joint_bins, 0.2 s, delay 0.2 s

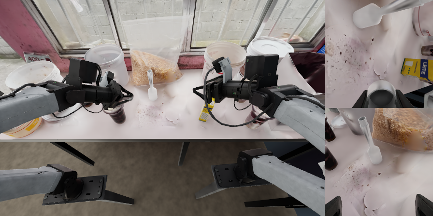R joints 5 51 36 -18 -37 -7, 274 -187 221, 63 65 -43, 63 -75 -21, 76. L joints -24 73 48 -20 24 -49, 294 104 174, 42 -64 -65, 7 -69 72, 27. Camera -87 -20 584, 60 -2 -80, -8 -100 -3

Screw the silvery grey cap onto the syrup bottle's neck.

139 157 116 187 114 131 184 125 139 115 179 142 101 0
